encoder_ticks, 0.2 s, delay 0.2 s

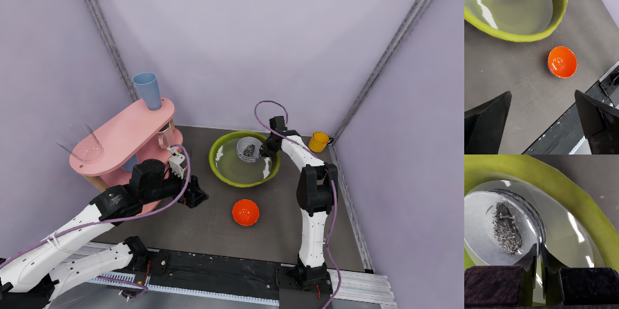R joints 15 125 109 -42 -1 48, 511 -147 97, 49 15 -86, -45 -80 -39, 4. L joints -39 49 51 -31 8 -19, 204 103 239, 59 -64 -49, -54 -76 35, 88. Camera -87 -35 827, 62 4 -79, 9 -100 2
2214,3475,3284,1575,2039,2598,4,1606,2605,2624,1696,2134,1832,88

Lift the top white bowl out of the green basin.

2213,3479,3334,1535,2036,2601,0,1553,2633,2627,1726,2095,1850,48
